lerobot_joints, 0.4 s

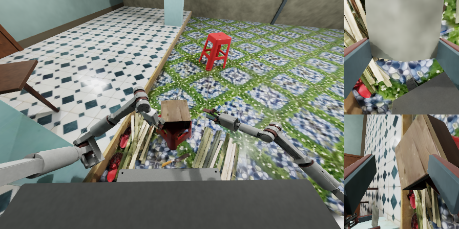R joints 117 -40 -123 -113 55 37 75, 564 -228 533, 72 56 -41, -12 -48 -87, 55. L joints -122 -91 150 -107 -27 114 -38, 503 87 472, 10 -10 -99, -55 -84 3, 64. Torso joints 151. Base. Camera 117 0 1095, 61 -2 -79, -2 -100 2
{"right_j1.pos": 117.0, "right_j2.pos": -39.8, "right_j3.pos": -122.9, "right_j4.pos": -112.5, "right_j5.pos": 55.0, "right_j6.pos": 37.2, "right_j7.pos": 74.5, "right_grip.pos": 71, "left_j1.pos": -121.8, "left_j2.pos": -91.3, "left_j3.pos": 149.6, "left_j4.pos": -107.2, "left_j5.pos": -27.0, "left_j6.pos": 114.2, "left_j7.pos": -38.2, "left_grip.pos": 82, "t1.pos": 151.1, "forward.pos": 0.0, "left.pos": 0.0, "turn_left.pos": 0.0}

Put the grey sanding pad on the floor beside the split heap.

{"right_j1.pos": 117.0, "right_j2.pos": -39.8, "right_j3.pos": -122.9, "right_j4.pos": -112.5, "right_j5.pos": 55.0, "right_j6.pos": 37.2, "right_j7.pos": 74.5, "right_grip.pos": 71, "left_j1.pos": -117.1, "left_j2.pos": -89.9, "left_j3.pos": 152.1, "left_j4.pos": -93.4, "left_j5.pos": -24.4, "left_j6.pos": 96.7, "left_j7.pos": -27.8, "left_grip.pos": 62, "t1.pos": 151.1, "forward.pos": 0.0, "left.pos": 0.0, "turn_left.pos": 0.0}
